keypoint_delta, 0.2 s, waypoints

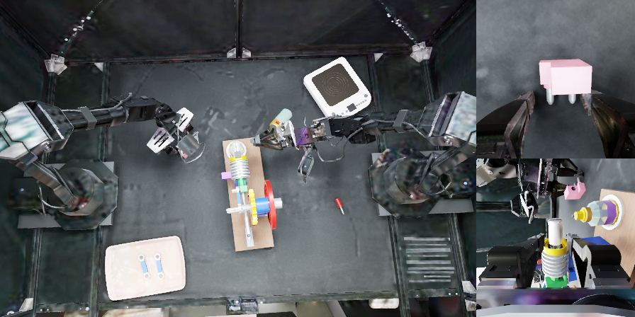R 48 923 268, -95 26 -14, 26 96 3, 27. L -173 1036 297, 20 96 -17, -67 0 -74, 49. Camera 1053, 0 97 23, 100 0 0

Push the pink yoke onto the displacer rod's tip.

R500500500498495500501504500 L499502499496499496503499502
